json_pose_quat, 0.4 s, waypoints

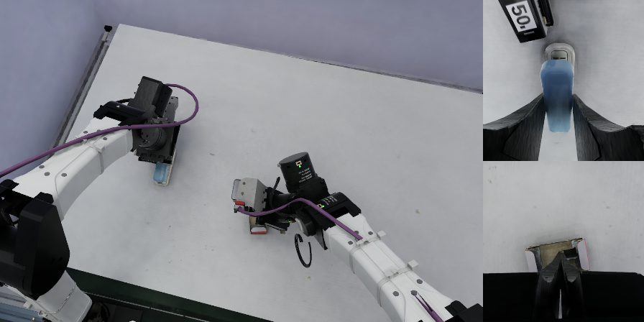R 293 2 43, -5 69 -72, 100 6 -2, 0. L 382 262 39, 25 2 -97, 7 -100 0, 28. Camera 151 14 763, 34 7 -94, 21 -98 0
{"right": {"position": [0.293, 0.002, 0.043], "rotation": [0.277, -0.640, -0.673, -0.249], "gripper": 0.000}, "left": {"position": [0.382, 0.262, 0.039], "rotation": [0.005, -0.991, -0.034, -0.127], "gripper": 0.028}}

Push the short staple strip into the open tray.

{"right": {"position": [0.290, 0.002, 0.043], "rotation": [0.280, -0.640, -0.672, -0.246]}, "left": {"gripper": 0.000}}
